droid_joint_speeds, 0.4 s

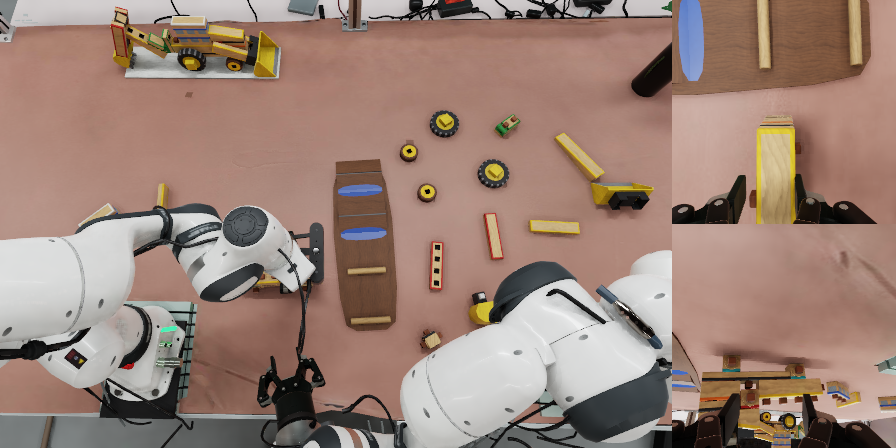R joints 89 45 27 -93 -76 102 -48, -50 163 119, 75 26 -60, -32 95 1, 56. L joints -35 -11 -35 -160 -19 156 35, 147 148 119, 1 -11 -99, -100 -3 0, 44. Camera -49 27 1057, 31 3 -95, 0 -100 -3

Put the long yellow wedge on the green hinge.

[-0.14, -0.19, 0.02, -0.26, 0.28, -0.01, 0.56, 0.38, 0.02, 0.00, -0.02, 0.00, -0.02, 0.00, 0.02, 0.51]
